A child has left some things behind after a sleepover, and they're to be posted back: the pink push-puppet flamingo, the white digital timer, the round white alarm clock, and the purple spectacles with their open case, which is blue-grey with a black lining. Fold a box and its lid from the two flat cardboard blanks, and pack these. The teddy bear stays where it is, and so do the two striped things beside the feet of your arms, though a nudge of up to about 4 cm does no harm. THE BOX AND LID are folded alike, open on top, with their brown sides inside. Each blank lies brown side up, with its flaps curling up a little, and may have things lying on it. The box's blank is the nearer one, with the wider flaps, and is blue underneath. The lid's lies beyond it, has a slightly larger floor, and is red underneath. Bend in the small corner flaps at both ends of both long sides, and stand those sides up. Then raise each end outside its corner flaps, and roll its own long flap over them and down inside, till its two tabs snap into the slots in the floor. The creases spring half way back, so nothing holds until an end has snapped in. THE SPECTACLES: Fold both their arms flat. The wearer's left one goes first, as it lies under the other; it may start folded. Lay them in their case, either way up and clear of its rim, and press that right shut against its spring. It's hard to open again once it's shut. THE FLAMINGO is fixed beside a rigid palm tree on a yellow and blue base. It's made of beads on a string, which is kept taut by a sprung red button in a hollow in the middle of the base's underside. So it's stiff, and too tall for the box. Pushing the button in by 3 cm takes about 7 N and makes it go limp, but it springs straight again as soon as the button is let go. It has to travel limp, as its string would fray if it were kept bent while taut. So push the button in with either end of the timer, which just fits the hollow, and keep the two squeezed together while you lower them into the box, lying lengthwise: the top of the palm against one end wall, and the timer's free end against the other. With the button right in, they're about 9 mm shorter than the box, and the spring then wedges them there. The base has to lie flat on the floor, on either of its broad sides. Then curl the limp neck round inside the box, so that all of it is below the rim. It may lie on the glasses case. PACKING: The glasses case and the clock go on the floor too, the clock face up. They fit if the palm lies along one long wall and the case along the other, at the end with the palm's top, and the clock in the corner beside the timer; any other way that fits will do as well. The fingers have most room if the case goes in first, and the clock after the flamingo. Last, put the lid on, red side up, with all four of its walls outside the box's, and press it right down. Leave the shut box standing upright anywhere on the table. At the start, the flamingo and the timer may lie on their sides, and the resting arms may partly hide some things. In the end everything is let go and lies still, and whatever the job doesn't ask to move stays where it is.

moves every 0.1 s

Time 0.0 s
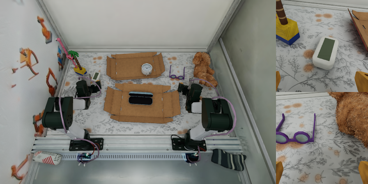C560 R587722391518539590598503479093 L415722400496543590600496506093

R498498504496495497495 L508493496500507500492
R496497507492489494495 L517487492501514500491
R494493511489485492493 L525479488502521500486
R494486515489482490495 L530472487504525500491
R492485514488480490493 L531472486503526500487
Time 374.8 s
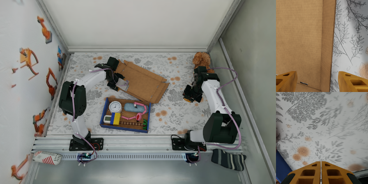C560 R571709353486598511583518447000 L469721390532593519451534420051

L505510495494505495500
L505510495494504495500
L505510495494504495500
L505510496494504495500
L505510496494504495500
L505510496494504495500
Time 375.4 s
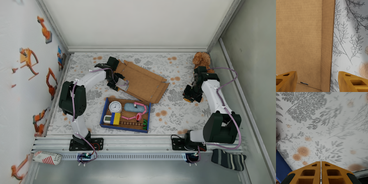C560 R571709353486598511583518447000 L469721390532593519450533420051

L505511495494504495500
L505511495494504495500
L505511496494504495500
L505511495494504495500
L505512495494503495500
L505511496494503494500
L505511496494503495500
L505511495494503495500
L505511496494503495500
L505512496494503495500
L505512496494503495500
L505511496494503495500
L505512496494503495500
L505511496494503495500
L505511496494503495500
L505512495494503495500
L505511496494503495500
L505511496494503495500
L505511496494503495500
L505511496494503495500
L506521498494503495500
L507526500495503495500
L507526502497503496500
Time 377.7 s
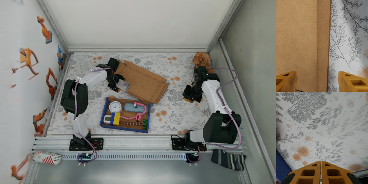C560 R571709353486598511583518447000 L469725390533593514449530419050

L507518502499502496500
L506518502500502496500
L505518500499502496500
L505520499498502496500
L505520499498502497500
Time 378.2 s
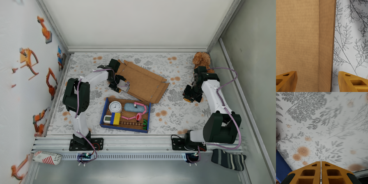C560 R571709353486598511583518447000 L470729392534593514449531420050

L504519499499502497500
L504518499499502497500
L504519498499502497500
L504516498498502497500
L503514497498501497500
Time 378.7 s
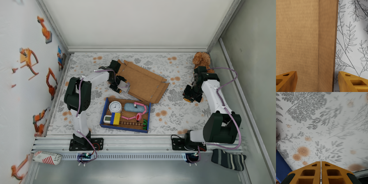C560 R571709353486598511583518447000 L471733393534593514449531420050

L503511496498501497500
L503509496499501497500
L502509496498502497500
L502509495498502497500
L502509495498501497500
L502509495498501497500
L502509495498501497500
L502509495498501497500
L502509495498501497500
